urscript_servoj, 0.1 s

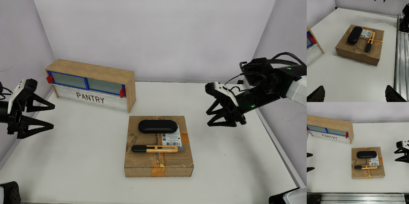R joints 17 76 71 -62 -44 -54, 234 -201 242, 5 74 -67, -99 13 7, 48. L joints 12 58 59 -75 64 71, 190 284 274, 31 -85 -43, -94 -34 1, 82. Camera -183 -18 678, 74 0 -67, 2 -100 2
servoj([0.3039, 1.3344, 1.2428, -1.0832, -0.7632, -0.9413]) # right
rq_move(125) # right
servoj([0.2030, 1.0099, 1.0328, -1.3147, 1.1124, 1.2434]) # left
rq_move(34) # left

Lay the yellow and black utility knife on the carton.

servoj([0.1199, 1.1899, 1.1353, -1.1685, -0.9445, -1.0654]) # right
rq_move(124) # right
rq_move(32) # left
